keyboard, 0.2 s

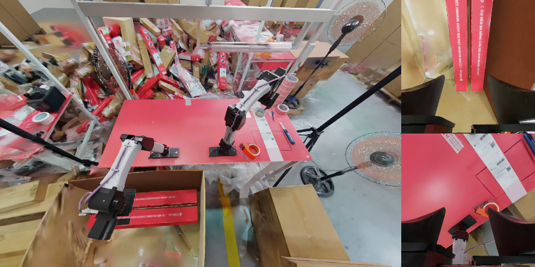R 403 577 618, 31 86 40, 79 0 -62, 87. L -318 722 41, -34 94 -1, -5 -1 100, 87. Camera 902, 3 83 55, 100 -3 0

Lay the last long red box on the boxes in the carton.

esc
